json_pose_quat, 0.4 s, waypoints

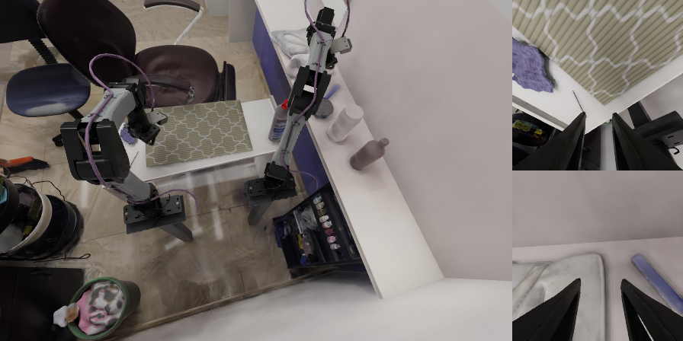R 416 -572 241, 15 -69 -70, -98 -2 -19, 48. L 246 207 111, -4 7 -100, -70 -71 -3, 30. Camera -255 7 888, 35 -20 -91, -25 -96 12
{"right": {"position": [0.416, -0.572, 0.241], "rotation": [0.197, 0.633, -0.671, 0.331], "gripper": 0.048}, "left": {"position": [0.246, 0.207, 0.111], "rotation": [0.026, -0.925, 0.378, 0.031], "gripper": 0.030}}

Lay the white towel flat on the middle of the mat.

{"right": {"gripper": 0.049}, "left": {"position": [0.200, 0.311, 0.099], "rotation": [0.010, -0.961, 0.275, 0.009], "gripper": 0.031}}
